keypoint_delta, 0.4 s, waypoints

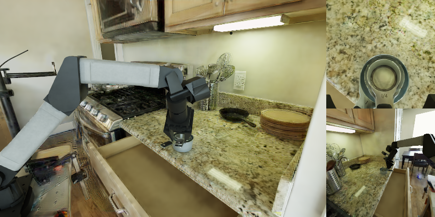R 49 296 499, 13 82 56, 97 2 -25, 42. Camera 361, -1 33 94, 100 3 0

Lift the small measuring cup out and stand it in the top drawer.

R500500500504500499496500501
